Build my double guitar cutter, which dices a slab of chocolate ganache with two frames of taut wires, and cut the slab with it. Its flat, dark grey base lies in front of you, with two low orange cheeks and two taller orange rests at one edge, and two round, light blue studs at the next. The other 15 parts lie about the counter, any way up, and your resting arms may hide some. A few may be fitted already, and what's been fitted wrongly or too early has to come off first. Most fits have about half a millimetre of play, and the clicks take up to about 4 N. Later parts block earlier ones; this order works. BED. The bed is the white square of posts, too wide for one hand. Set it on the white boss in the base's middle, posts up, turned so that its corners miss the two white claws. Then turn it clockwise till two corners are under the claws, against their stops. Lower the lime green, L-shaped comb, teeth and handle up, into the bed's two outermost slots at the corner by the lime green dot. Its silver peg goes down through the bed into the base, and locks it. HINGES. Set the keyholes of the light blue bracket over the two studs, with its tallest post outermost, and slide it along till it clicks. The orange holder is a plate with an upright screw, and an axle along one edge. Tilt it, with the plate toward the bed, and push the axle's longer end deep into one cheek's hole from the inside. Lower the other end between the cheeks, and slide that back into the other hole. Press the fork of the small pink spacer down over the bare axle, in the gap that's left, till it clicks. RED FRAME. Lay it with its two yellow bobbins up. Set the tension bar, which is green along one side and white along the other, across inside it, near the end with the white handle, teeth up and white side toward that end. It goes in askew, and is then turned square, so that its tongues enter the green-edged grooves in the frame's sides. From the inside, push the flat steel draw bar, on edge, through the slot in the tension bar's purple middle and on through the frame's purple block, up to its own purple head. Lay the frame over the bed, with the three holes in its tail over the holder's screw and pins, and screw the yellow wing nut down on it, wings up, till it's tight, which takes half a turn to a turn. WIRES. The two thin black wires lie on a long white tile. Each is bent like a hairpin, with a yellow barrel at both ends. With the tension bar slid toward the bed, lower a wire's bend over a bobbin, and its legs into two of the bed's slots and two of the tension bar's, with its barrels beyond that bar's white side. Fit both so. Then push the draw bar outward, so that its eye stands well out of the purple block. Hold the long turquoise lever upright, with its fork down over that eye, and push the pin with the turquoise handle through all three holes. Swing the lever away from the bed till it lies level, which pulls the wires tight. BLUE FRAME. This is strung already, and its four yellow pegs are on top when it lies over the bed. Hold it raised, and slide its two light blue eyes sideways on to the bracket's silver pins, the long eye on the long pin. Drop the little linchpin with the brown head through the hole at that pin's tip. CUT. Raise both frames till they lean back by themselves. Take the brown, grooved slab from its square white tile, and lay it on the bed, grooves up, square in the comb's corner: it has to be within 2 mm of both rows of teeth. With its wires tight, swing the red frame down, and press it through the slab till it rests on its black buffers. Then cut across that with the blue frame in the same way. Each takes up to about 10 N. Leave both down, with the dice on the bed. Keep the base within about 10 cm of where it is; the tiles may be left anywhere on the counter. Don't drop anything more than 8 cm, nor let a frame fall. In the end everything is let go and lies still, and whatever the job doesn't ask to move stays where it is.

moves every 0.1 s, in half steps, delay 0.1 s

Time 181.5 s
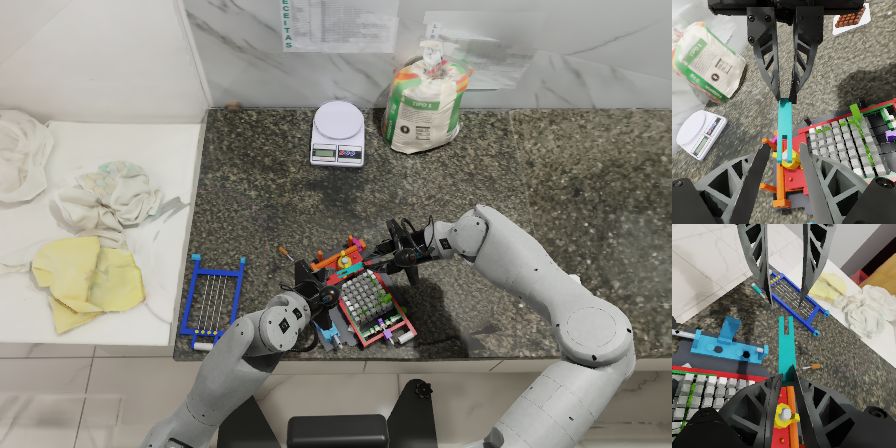C563 R517764361419558496461451578013e601692299 L504761352551556565544548424032e427767259

L450538467491484490493
L446540469493480488492
L448546467491480489495e537510388
L448548465491482489500e545504389
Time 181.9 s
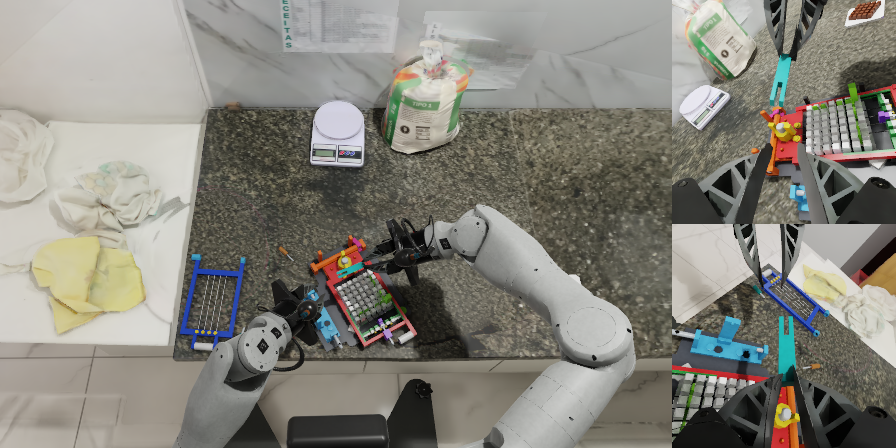C563 R517764361419558496461451578013e601692299 L493768347547555569556542429025e430769240

L448546467491480487500
L446546467491480487500
L446544467491482487500
L444546467491480489500
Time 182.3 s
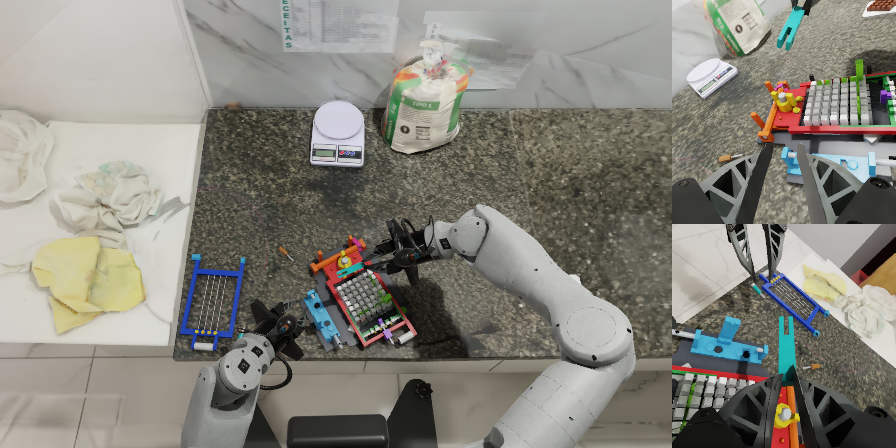C563 R517764361419558496461451578013e601692299 L483776341543554572568533435025e438768221

L446544469493480488500
L448544467493480488500
L442548467491478489500
L444546469491480489500
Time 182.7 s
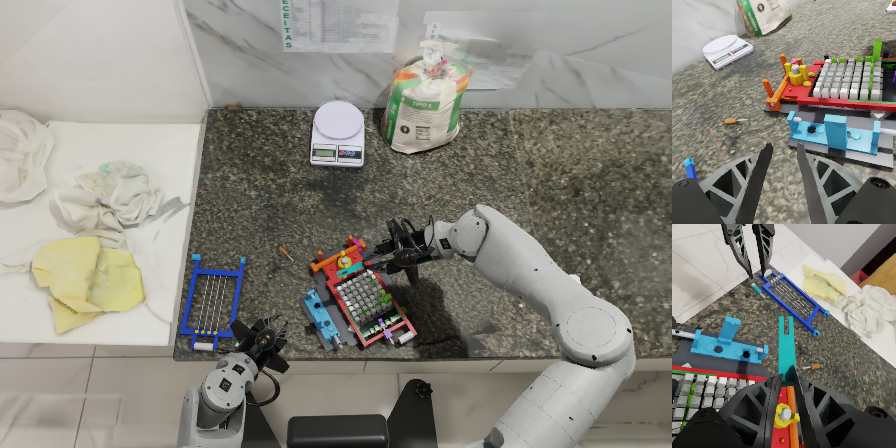C563 R517764361419558496461451578013e601692299 L472783335537553576579525444025e444763208

Re504510498 L444546469491480489500
Re504510498 L442546469491480487500
L446544469491480489500
L444544469493480488500
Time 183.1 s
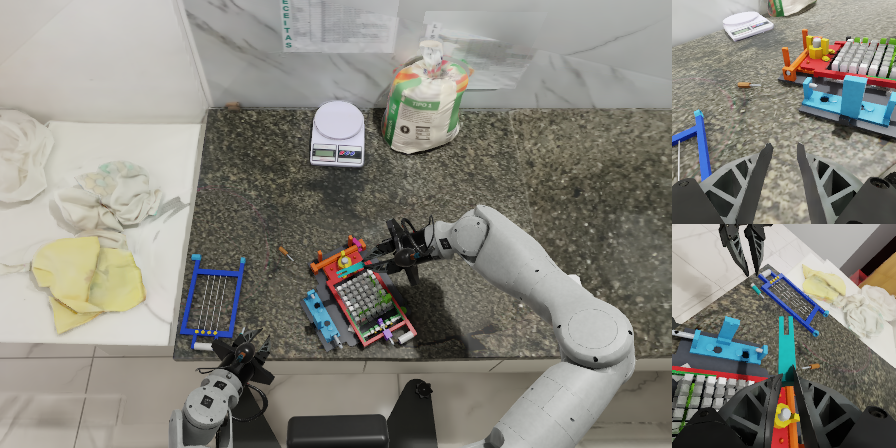C563 R517764361419558496461450578013e601693299 L461792330531554578588515454025e451758200

L446542469493480488500
L446542471491482490500
L467526482496488494500
L473520486498490494500
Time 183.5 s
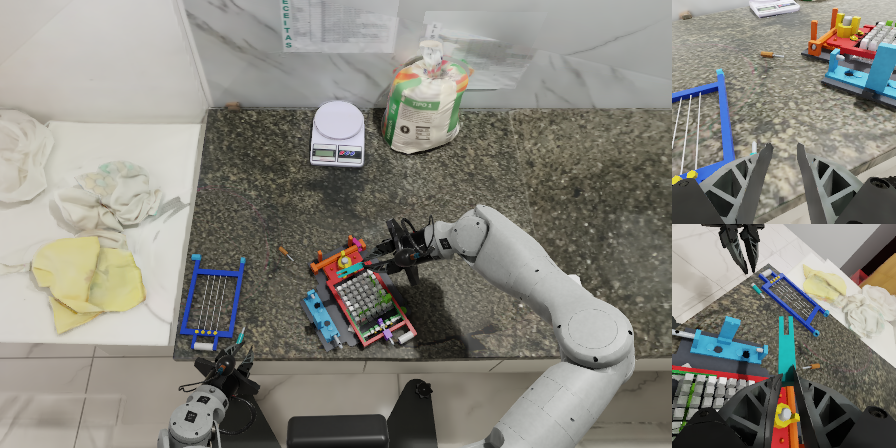C563 R517764361419558496461451578013e601693299 L452798325526555579593507464025e456755197

L475520485498490494500
L473522486496492494500
L479516489498492496500
L483512491498494498500
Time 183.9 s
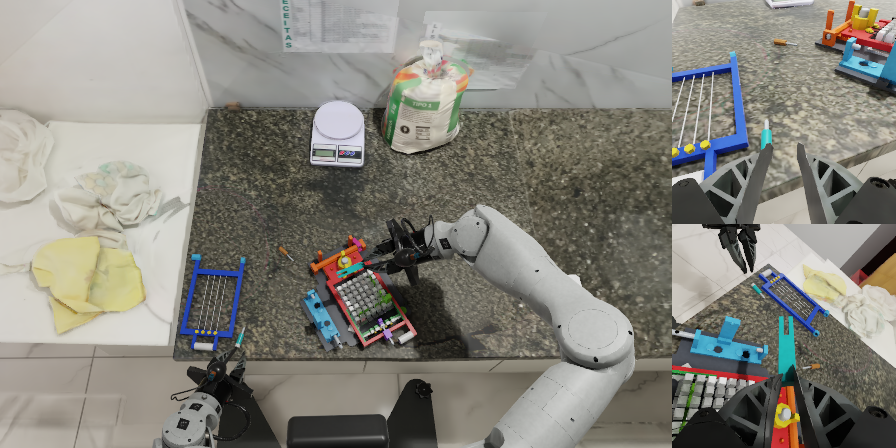C563 R517764361419558496461451578013e601693299 L448802323524555580595503470025e457754196

L488510493498496496500
L488510493498496496500
L490508495
L490506495500496498500
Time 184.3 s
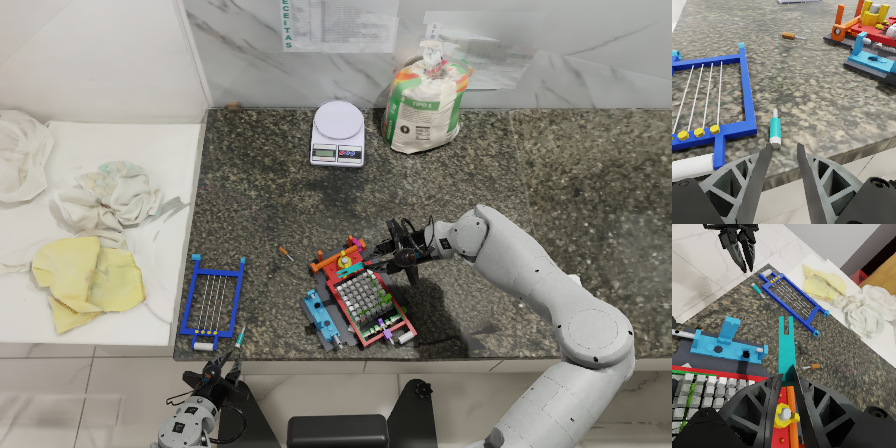C563 R517764361419558496461451578013e601693299 L445803322523556580596501472025e458754195

L490508495
L492508494498496498500
L496504496
hold
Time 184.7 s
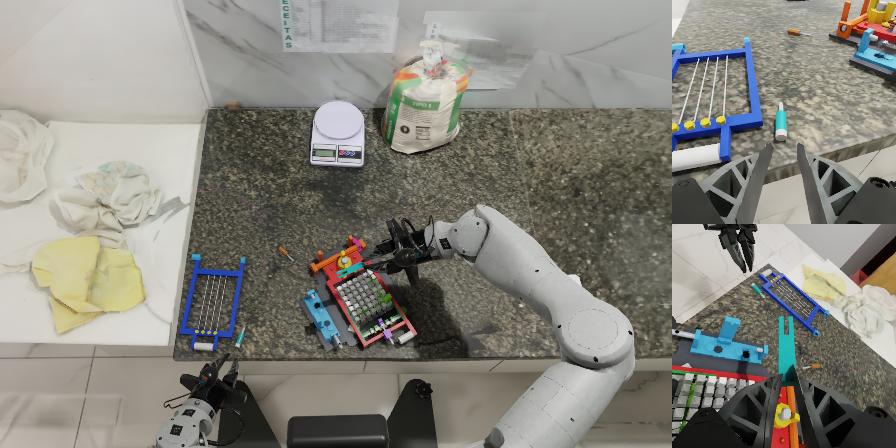C563 R517764361419558496461451578013e601693299 L444805321522556580597500474025e459754196

hold
hold
R505508490510488493490 L503514524
R513514479519478485490 L511530545
R511512475521476485490 L515528549
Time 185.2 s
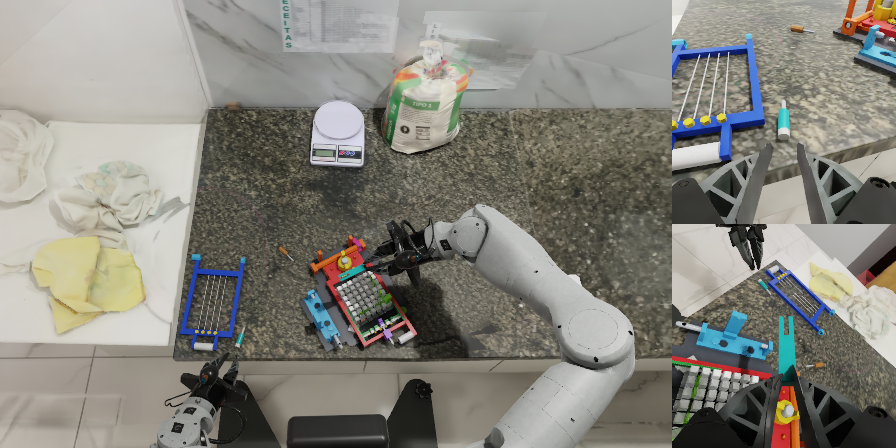C563 R519766360423563494452448571013e602692298 L445808324521557580597499475025e459756198

R512512473521476485490 L512520539
R512516471521476483490 L507510522502502502475
R512514471521476483490 L505502510502502502475
R512514471521474485490 L500500502500500500487
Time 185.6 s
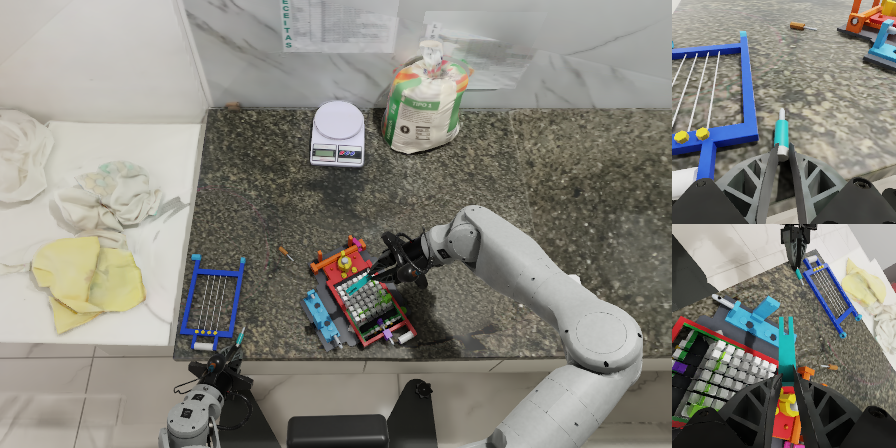C563 R522770355433574493434446552013e603690296 L446810329521556580597500474010e458760202

R512514471521474485490 L500500502500500500490
R510514471521476483490 L506474502502502500490
R508510473521476485490 L510448499504504498490
R509510475521476485490 L534442496512514493490
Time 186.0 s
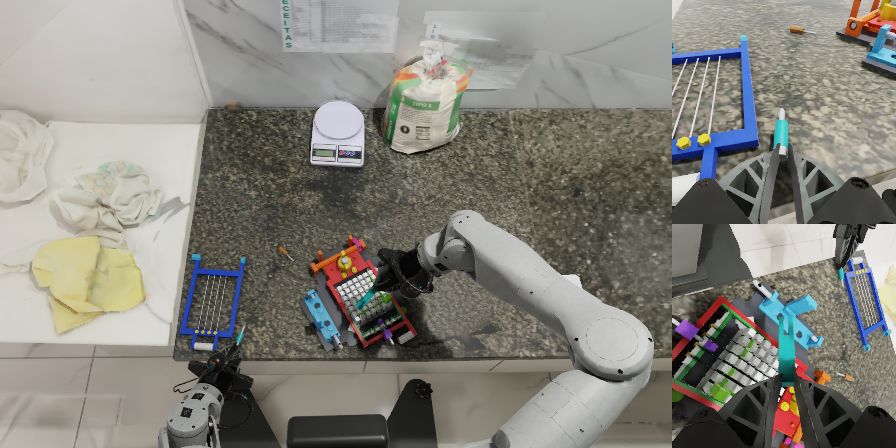C563 R526773349445583494420449531013e605689294 L447805329523555581596499473010e458759202

R509510475519478487490 L550450495515520491490
R503506480513484491490 L542470493512516493490
R505506480513484491490 L548472493514518493490
R509510479517480487490 L562470492515522489490
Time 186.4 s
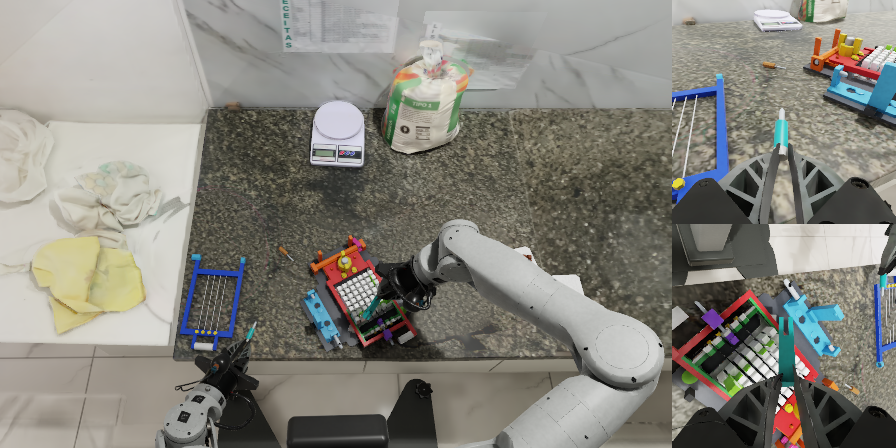C563 R528776346453588498412454513013e607688291 L456797329536544582592498461010e457758200

R503506482511484491490 L548480493510516491490
R503506482511484491490 L550490493510518493490
R509510479517480487490 L566492492512526493490
R505508480513484489490 L556496493508520494490
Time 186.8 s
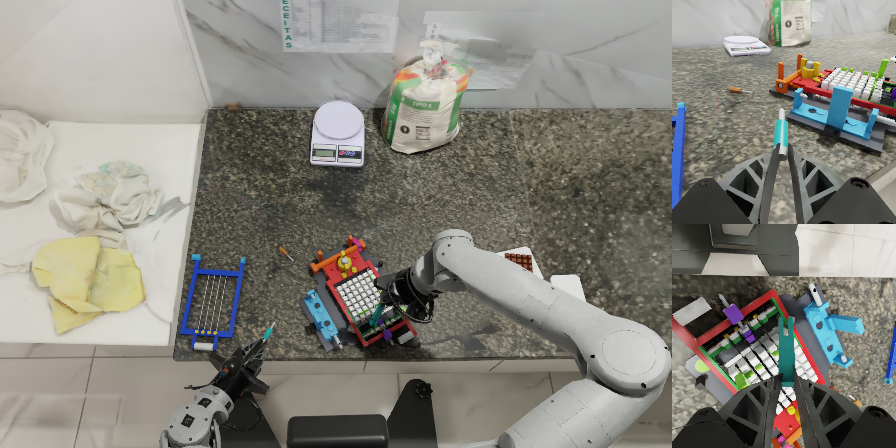C563 R530778343462592503408462497013e608688289 L468793327550535579585497447010e455758199

R505508480511486491490 L556496495508520496490
R509510481513484489490 L568498492508524496490
R507510478511484489490 L566500494506524498490
R507510480513484489490 L566500494502524502490
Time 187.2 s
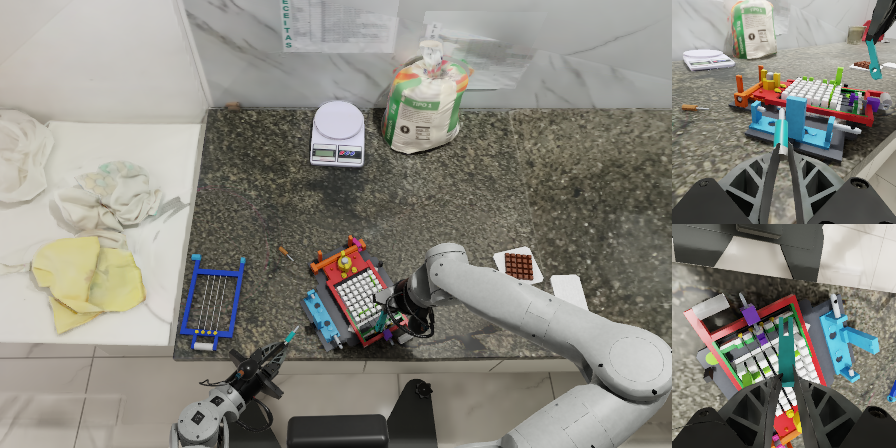C563 R532780339468594508406470484013e610688287 L480793326562529572576497435010e452760202

R509512479513484487490 L572500494502524504490
R509512477511484487490 L574498494502524504490
R509512479513484489490 L576498491498522506490
R509512479513482489490 L576500493497520510490
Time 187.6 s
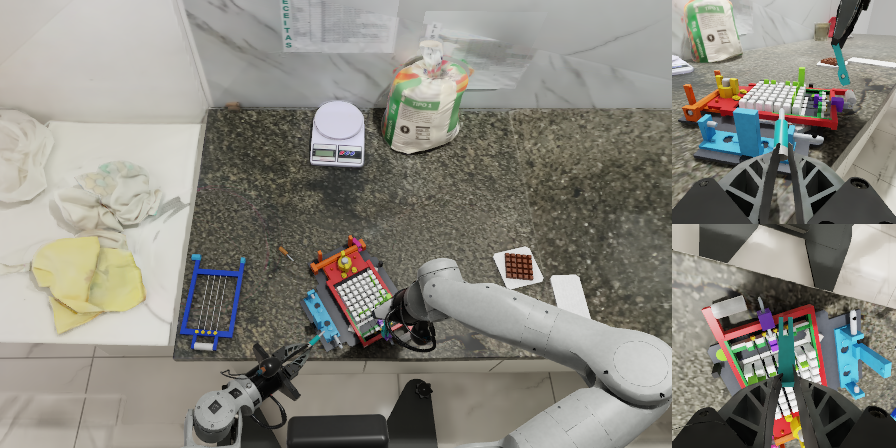C563 R534782337475596515406481470013e611689286 L494794324572533562565500424010e450762206

R509512475513482489490 L576496493497520510490
R509512477513484487490 L572506494495518514490
R509514475513484487490 L572514494495516516490
R507512478513482489490 L570516494495514516490
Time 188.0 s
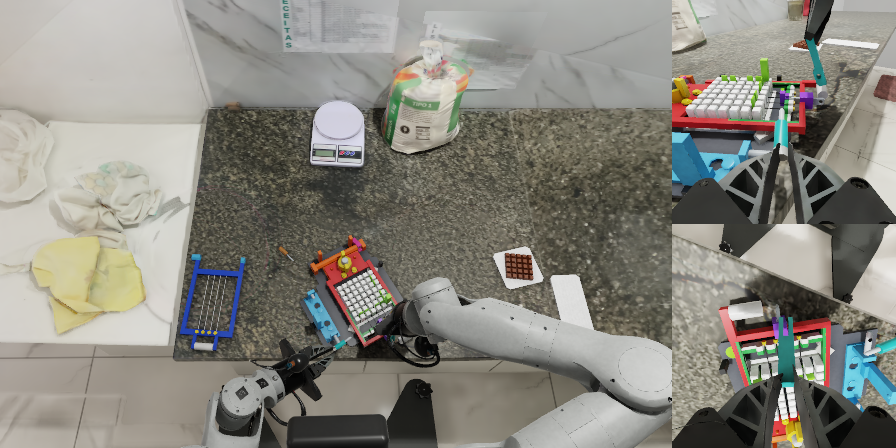C563 R536784333482596523410493458013e613690284 L509796323575543551555502417010e449765211

R505518480508488494490 L560522496495510514490
R503522486504494496490 L550522497497506512490
R503522490502496496490 L540520498497504510490
R501518490500496496490 L534514498496504508490
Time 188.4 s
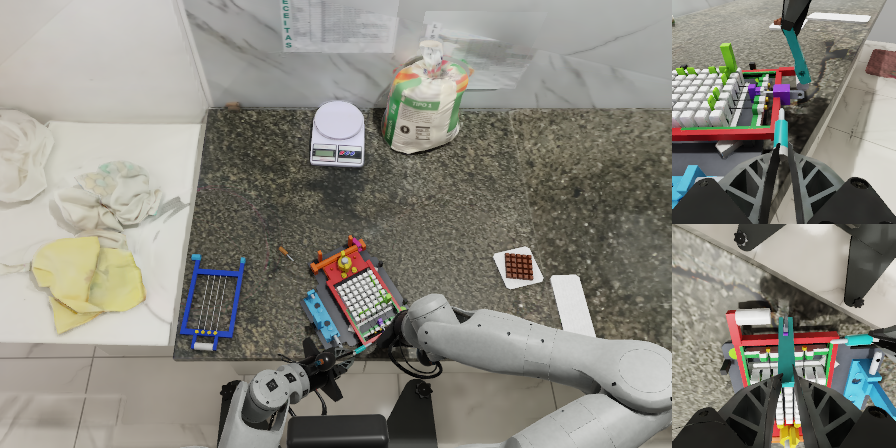C563 R537788331484595527412499452013e613691283 L519802322572553545550505414010e450768215

R501514490500496498490 L528512500498504506490
R502508492 L518504501
R500504492 L514504501
R498502496 L514504501
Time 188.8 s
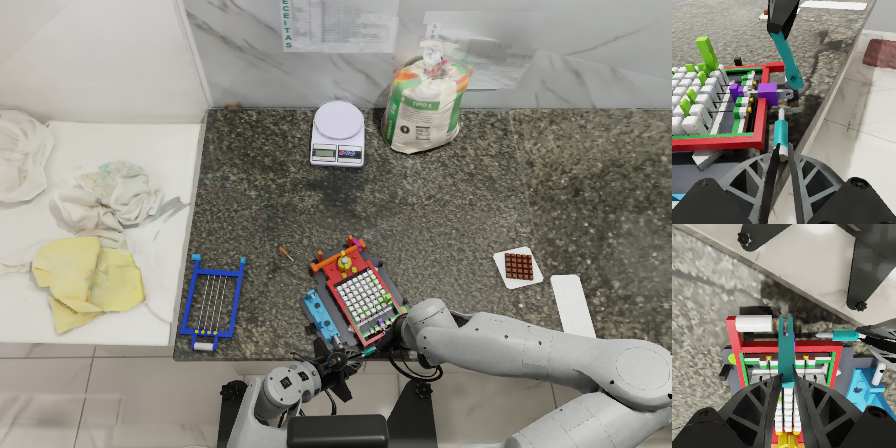C563 R538789331485595527413500451013e613691284 L522803322571555544549505413010e451768217

R498502496 L516504499498500500490
R498502496 L514502499
R498502496 L514502501
R500502496 L514504501
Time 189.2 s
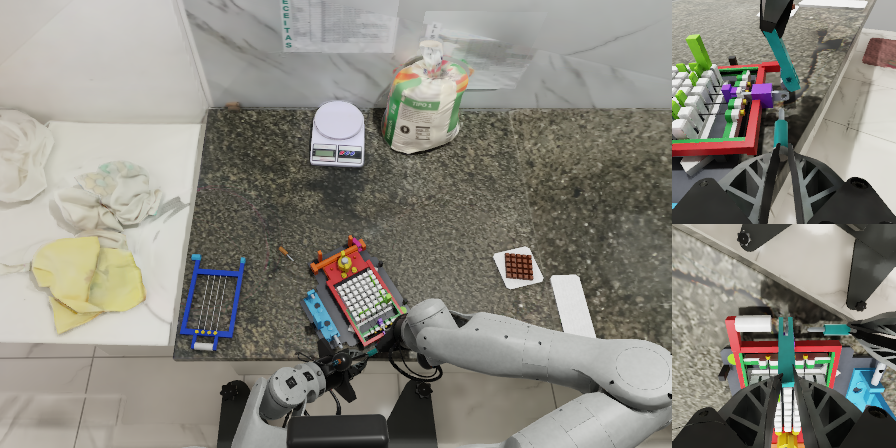C563 R538789331485595527413500451013e613691284 L525804321571555543549505413010e452769218

L512504501500500502490
L508500500
L504498500
hold
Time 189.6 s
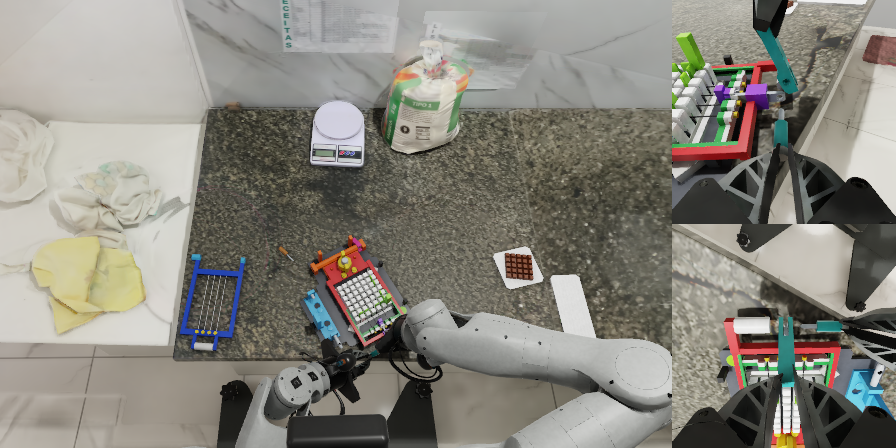C563 R538789330485595527413500451013e613691284 L526805321571556543549505413010e453769218

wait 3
R498504502
R498508504500498498490
R498510506
R500510504
R500510502
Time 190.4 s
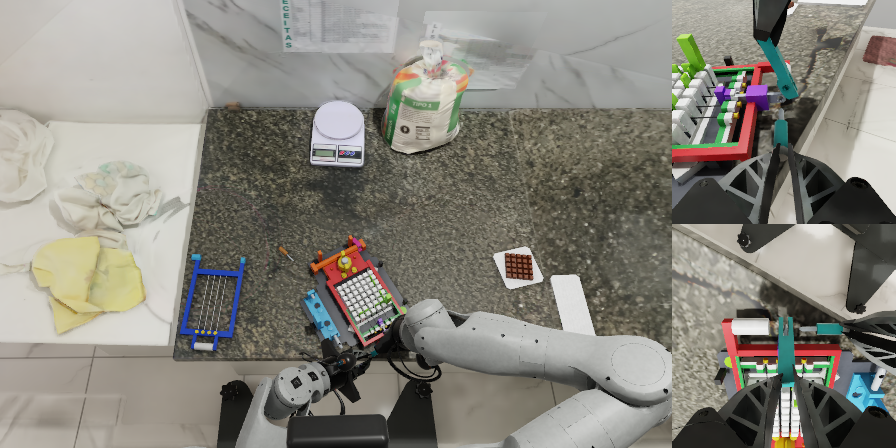C563 R537791331485595527413500450013e612692285 L526805321571556543549505413010e453769218

R500512502
R498512506
R498512506
R498508506
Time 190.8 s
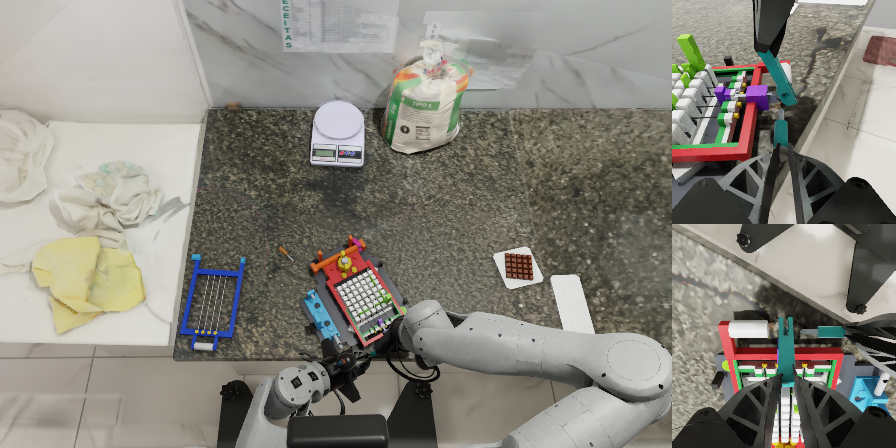C563 R537793331485595527413500450013e611692287 L526805321571556543549505413010e453769218

R498508506
R498510508
R498508506
R500502504
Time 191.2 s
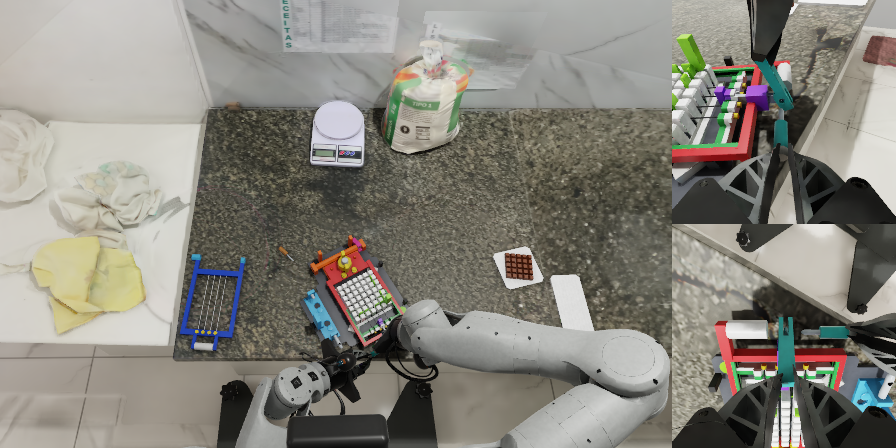C563 R537795332485595526413500450013e611693288 L526805321571556543549505413010e453769218

hold
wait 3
L504498504
R498500502 L506496506500502498490
L508498508
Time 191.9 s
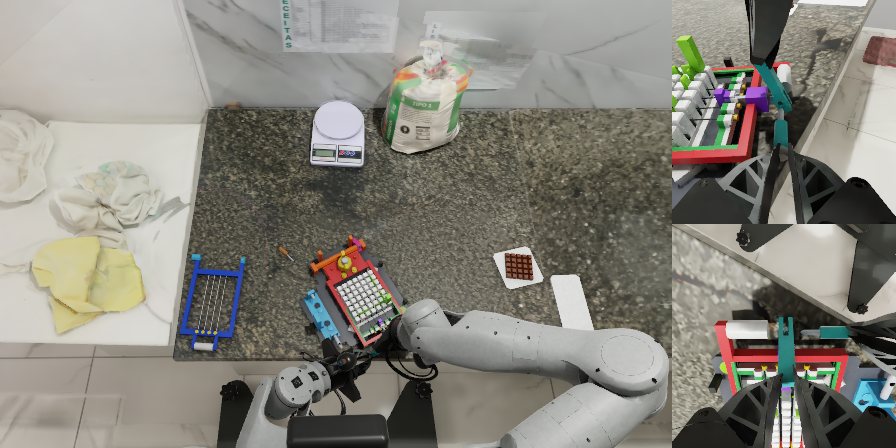C563 R537795332485595527413500450013e610693288 L527804322571555543549505413010e453769219

L506502508
L508502508
L510502505
L506500504
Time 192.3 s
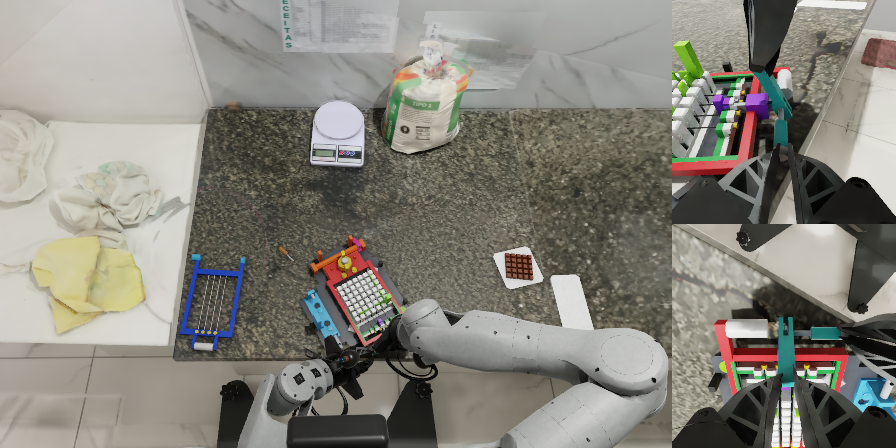C563 R536795332485595527413500450013e610693288 L529805323571555543549505413010e454770220

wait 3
L502500502
L504500502
L504500504
L504500504
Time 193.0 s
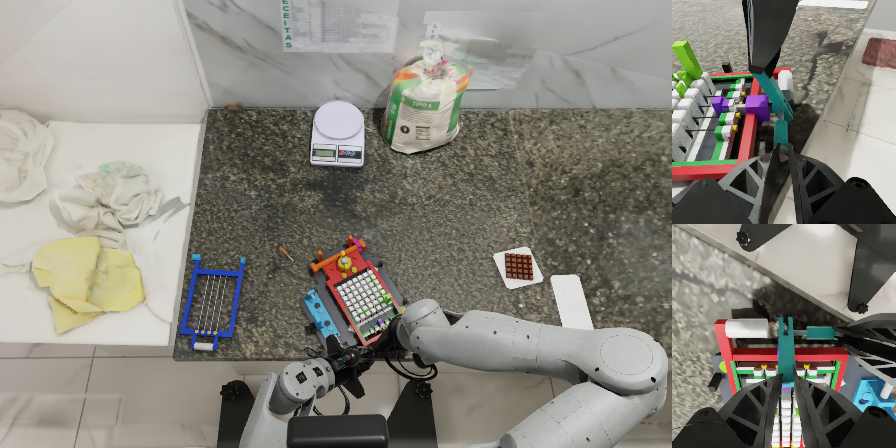C563 R536795332485595527413500450013e610693288 L529805324571555543548505413010e455770221

L504498502
L502498502
L504498502
L504498502
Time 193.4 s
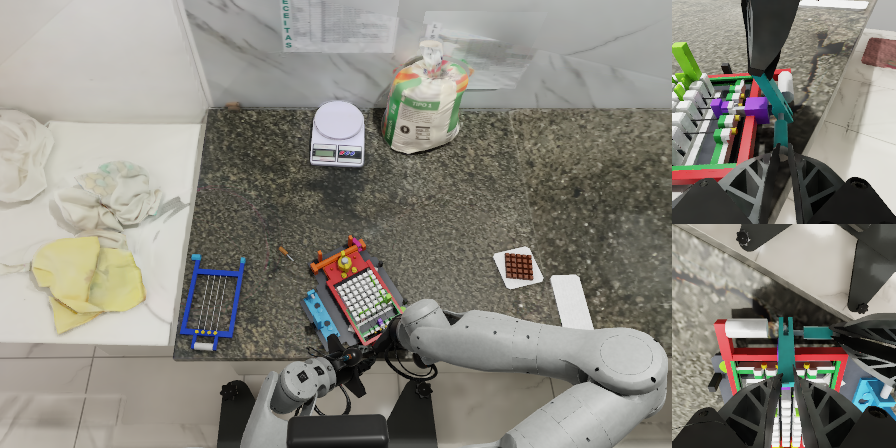C563 R536795332485595527413500450013e610693288 L530805324571556543548505413010e455770221

L506498502
L506500502
L508500504
L508498504
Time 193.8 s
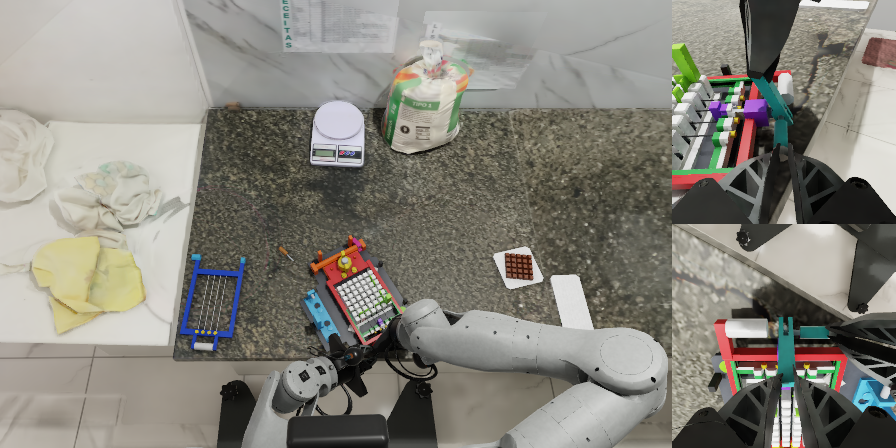C563 R536795332485595527413500450013e610693288 L531805324571555543549505413010e456770222

L508498506
L510498505
L506498504
hold
